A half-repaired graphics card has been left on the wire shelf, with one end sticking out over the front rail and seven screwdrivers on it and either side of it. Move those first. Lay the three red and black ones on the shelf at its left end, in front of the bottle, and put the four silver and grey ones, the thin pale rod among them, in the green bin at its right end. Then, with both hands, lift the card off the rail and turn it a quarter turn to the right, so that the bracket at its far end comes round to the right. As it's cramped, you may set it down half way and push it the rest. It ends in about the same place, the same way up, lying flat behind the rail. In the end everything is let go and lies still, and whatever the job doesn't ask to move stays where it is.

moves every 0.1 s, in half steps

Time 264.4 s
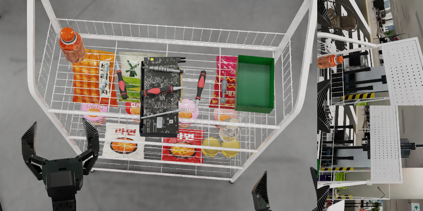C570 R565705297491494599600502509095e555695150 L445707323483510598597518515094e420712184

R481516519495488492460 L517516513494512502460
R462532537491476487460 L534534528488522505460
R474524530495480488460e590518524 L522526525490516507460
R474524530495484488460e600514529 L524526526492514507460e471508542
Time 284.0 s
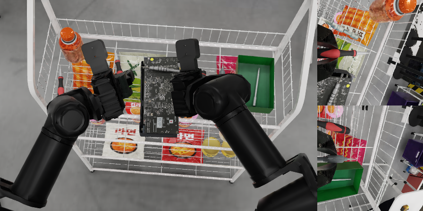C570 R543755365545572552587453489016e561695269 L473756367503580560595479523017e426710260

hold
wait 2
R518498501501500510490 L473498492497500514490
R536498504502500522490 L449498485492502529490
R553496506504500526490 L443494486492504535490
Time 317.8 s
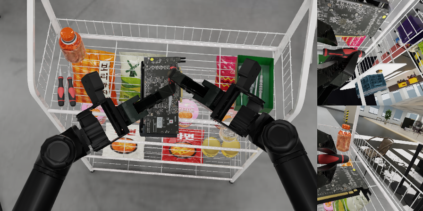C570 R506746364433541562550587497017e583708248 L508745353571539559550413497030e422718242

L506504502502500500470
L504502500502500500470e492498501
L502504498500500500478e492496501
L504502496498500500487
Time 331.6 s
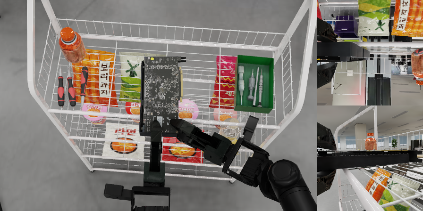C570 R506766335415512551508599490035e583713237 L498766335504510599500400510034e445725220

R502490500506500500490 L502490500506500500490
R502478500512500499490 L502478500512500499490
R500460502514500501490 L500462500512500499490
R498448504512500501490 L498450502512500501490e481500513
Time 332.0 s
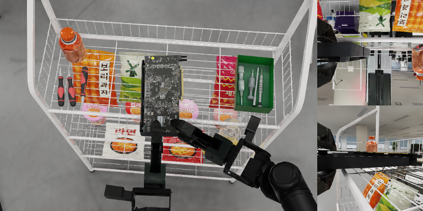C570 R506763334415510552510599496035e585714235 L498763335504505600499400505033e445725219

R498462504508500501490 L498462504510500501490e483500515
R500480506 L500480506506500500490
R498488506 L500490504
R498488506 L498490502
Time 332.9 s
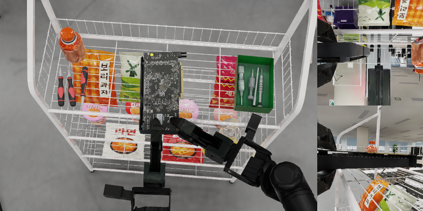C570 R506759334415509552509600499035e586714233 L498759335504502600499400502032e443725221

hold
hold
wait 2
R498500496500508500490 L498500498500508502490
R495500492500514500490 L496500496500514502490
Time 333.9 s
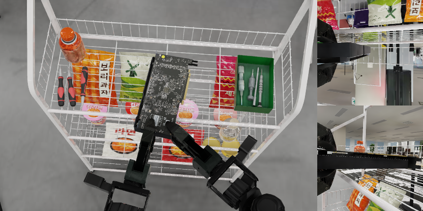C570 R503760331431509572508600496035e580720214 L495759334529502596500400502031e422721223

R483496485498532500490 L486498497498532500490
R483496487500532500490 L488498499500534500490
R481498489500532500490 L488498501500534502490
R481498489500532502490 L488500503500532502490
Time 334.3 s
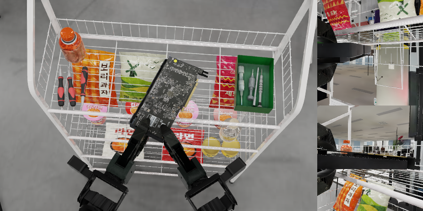C570 R500759330451509587507600494035e567722202 L493759334552502586501400502031e406715228

R481498489500532502490e450502471 L488500503500532502490
R481500491498532500490e453502483 L488502503498532502490
R479502493498530500490 L488504507498532502490
R481502493498530500490 L490504507498534502490
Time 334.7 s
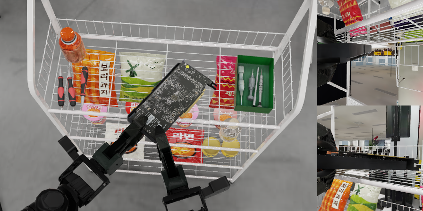C570 R498759329473509596504600492035e555723199 L492759335571503571501400503031e399708237

R481504493498530500490 L492506507498534502490
R482502495500532500490e482506561 L493504509500532502490
R482506499500524498490e495506579 L493508511500524502490
R484510501502514496490 L493512511500518500490
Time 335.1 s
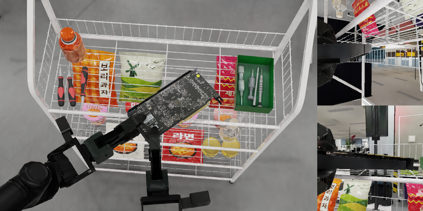C570 R496760329494510599500600490035e549723207 L491760336584503554503400502031e399704246

R490518499500506498490 L496520506498508502490
R492516499498498500490 L496520506496500504490
R494516496 L498518502496500504490
R494514496498498502490 L498516502496500504490
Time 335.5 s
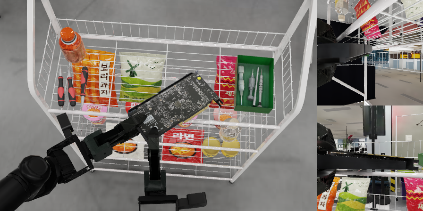C570 R496762329496510599499599490035e549723212 L491762337585505552504400503031e400704249

R492518495496498504490e509500517 L498520500496498506490
R494524494494498504490e513500519 L498526498495498508490
R493522492494496500490 L498524496494500506490
R495520492 L498520494496500504490
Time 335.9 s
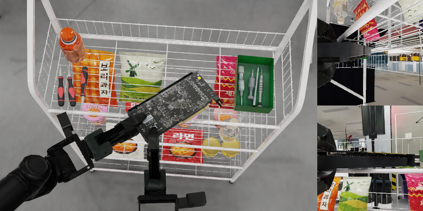C570 R495763330495511599496599489035e550723215 L491763338585508552506400504032e401704249

R495520492494498500490 L498520494496500504490
R495520490496498500520 L498520494496500504523
R495518490496498500520e507500508 L498518494496500504523
R497514492496498498518e507500508 L498514494496500502520
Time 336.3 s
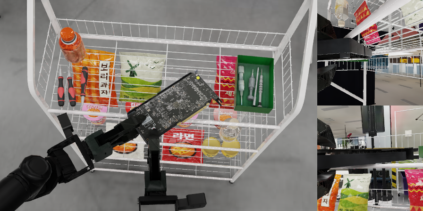C570 R495765329495512599495599487048e550723215 L491765337585510552508400505047e401704249

R496502496500498498508 L498506498498500502509
R496506494 L498506498
R498508494 L498504498
R500504498
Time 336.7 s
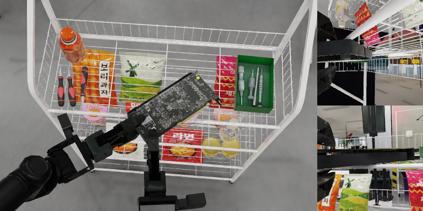C570 R495766329495513599496599487053e551723215 L491766337585511552509401506051e401704249

hold
hold
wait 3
R500496472 L477496486
R502492444 L454494471
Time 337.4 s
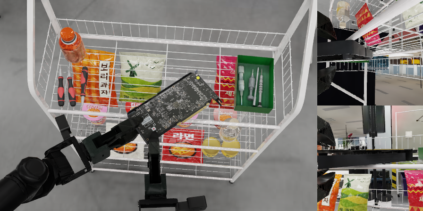C570 R495765325495512599497599488053e552723213 L488766335585511552509401506051e398703248

R499494430 L441492464
R501490432 L447484462
R503496460488494499500 L457476455
R503504488478490496500 L469472454
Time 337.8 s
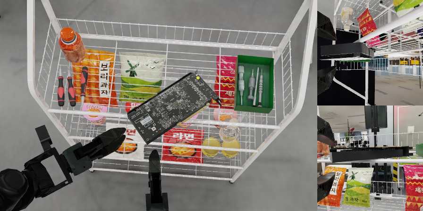C570 R496766314492520598499598480053e558724207 L477763326585512552510401506051e389697241

R504492506488492497500e542498529 L486478467
R498492504490492499460e536498530 L490480473
R500498502488492497460 L488478475
R502494502490494499461 L488482477
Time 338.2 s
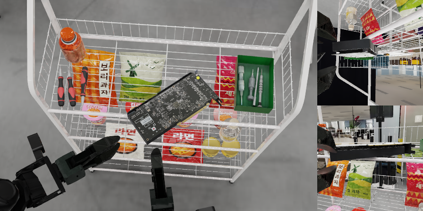C570 R497766315488529595502596471021e565723212 L474759320585511552510401506051e384692237

R500496500492494499479 L493484482
R500496502494496498491 L493486484
L495490492
R502498500486492497500 L498494498
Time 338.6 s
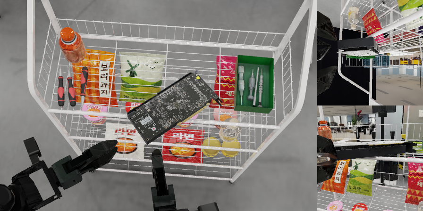C570 R497766315485535592505594465003e569722215 L473758317585511552509401507051e382690236

R506504500476486494500 L500496502
R509492507476486494500
R504494502476486494500
R504494504476486494500
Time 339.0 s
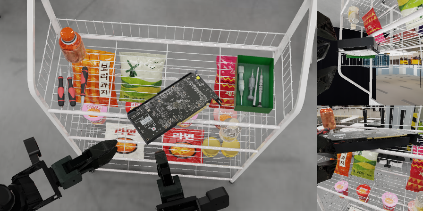C570 R500768315479554581514584448003e578719222 L473757317585511552509401506051e381690236

R504496502476484494500
R500492504488490497500
R500492504
hold
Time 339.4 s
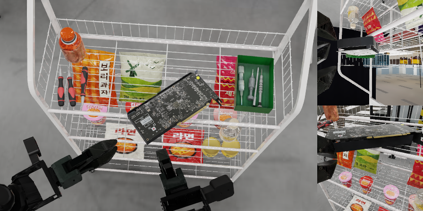C570 R500767315476561576519579442003e582717227 L473757318585511552509401506051e381690236

hold
R491500511
R484500523
R482496531
R484498533
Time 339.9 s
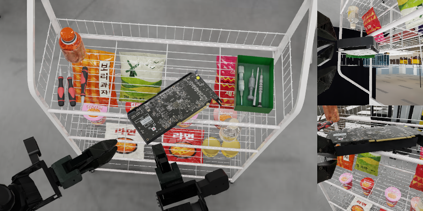C570 R497767319476561575519579442003e579717230 L473757318585511552509401506051e381690236

R474500536
R469498540
R465498543
R467502544
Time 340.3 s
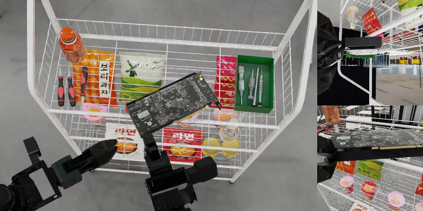C570 R490768327476561575519579442003e572718235 L473757318585511552509401506051e382690236

R471502546
R475502550
R478500554
R480502554
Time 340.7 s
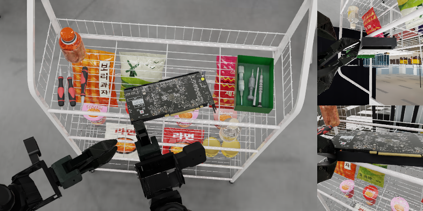C570 R484768336475561575519579442003e564717240 L473757318585511552509401506052e382690236

R490500533
R494500528
R490502533
R491498537
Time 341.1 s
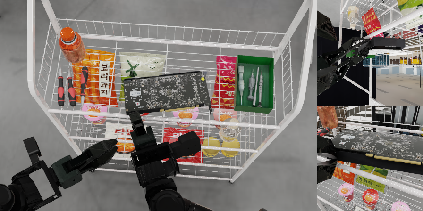C570 R482769343476561575520579442003e560715244 L473757318585511552509401506052e382690236

R498498522
R497498516
R497498518
R497498520
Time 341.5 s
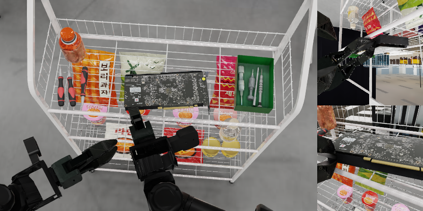C570 R481769346476561575520579442003e558714246 L473757318585511552509401506052e382690236

R497498518
R497498518e495488520
R497496518e498486522
R497496518
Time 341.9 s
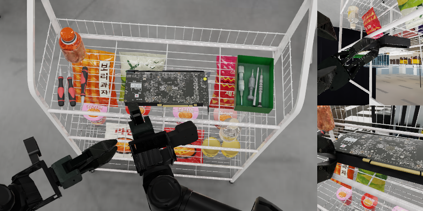C570 R480769349476561575519579442003e557713249 L473757318585511552509401506052e382690236

R499498510
R498498504
hold
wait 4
R505484484
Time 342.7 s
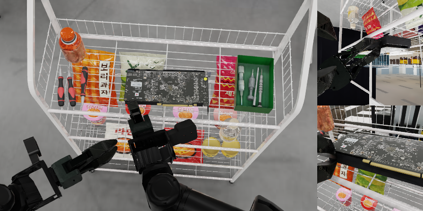C570 R481768350476561576519579442003e558712249 L473757318585511552509401506052e382690236

R511470463
R513468449
R510464447
R530456446498500502540
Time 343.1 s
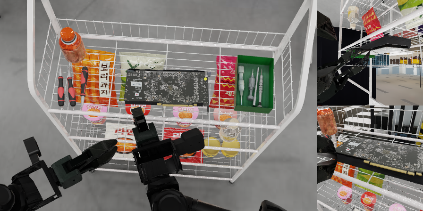C570 R485761341477561576519579442007e566713247 L473757318585511552509401506052e382690236

R548452443498500502540
R560448444500498502538
R562446442500498502521
R536468465500498500510
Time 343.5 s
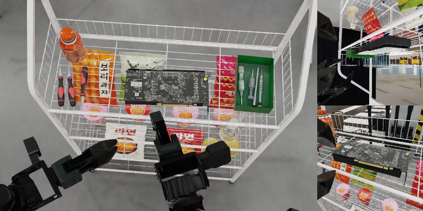C570 R497751331477561576519579442047e580712243 L473757318585511552509401506052e382690236

R503492486
R496502494
R500504496
R500504496
R500502496
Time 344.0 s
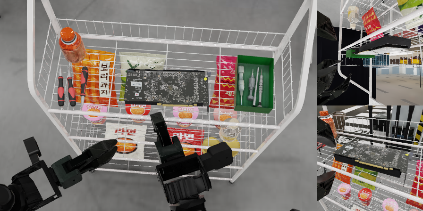C570 R497750330476561576519579442049e581711243 L473757318585511552509401506052e382690236

R500502496
hold
hold
hold
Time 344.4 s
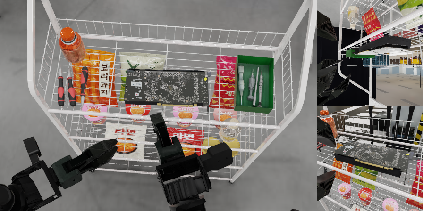C570 R497750330476561575519579442049e581711243 L473757318585511552509401506052e382690236

hold
hold
hold
hold
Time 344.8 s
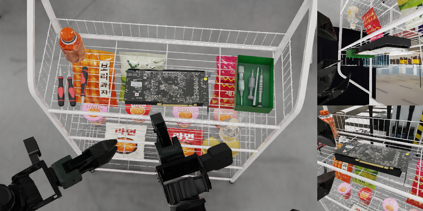C570 R497750330476561575519579442049e581711243 L473757318585511552509401506052e382690236

hold
hold
hold
hold
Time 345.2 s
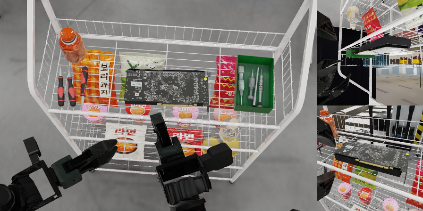C570 R497750330476561575519579442049e581711243 L473757318585511552509401506052e382690236

done
